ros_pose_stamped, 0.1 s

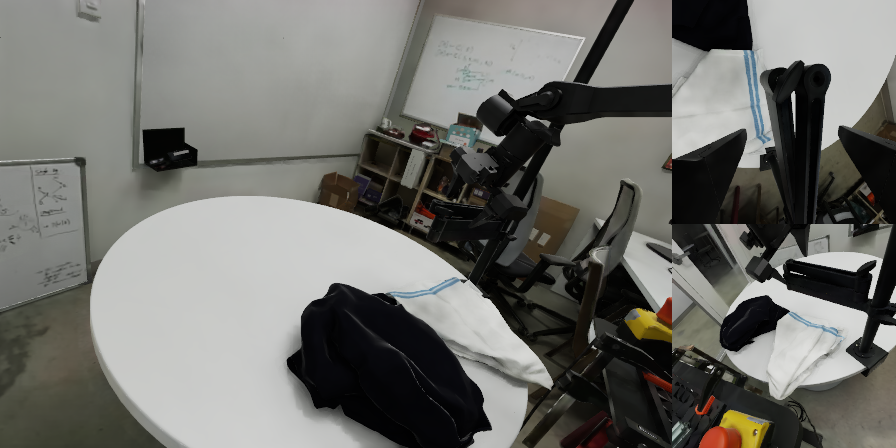R 499 -230 245, 30 -14 -94, 82 -47 33, 86. Camera 392 473 403, 44 -81 -38, -78 -56 28
pose: {position: {x: 0.4991, y: -0.2300, z: 0.2450}, orientation: {x: 0.852, y: 0.496, z: 0.095, w: 0.138}}
gripper: {position: 0.0857}

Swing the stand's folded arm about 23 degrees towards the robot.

pose: {position: {x: 0.4985, y: -0.2296, z: 0.2355}, orientation: {x: 0.853, y: 0.497, z: 0.089, w: 0.130}}
gripper: {position: 0.0860}
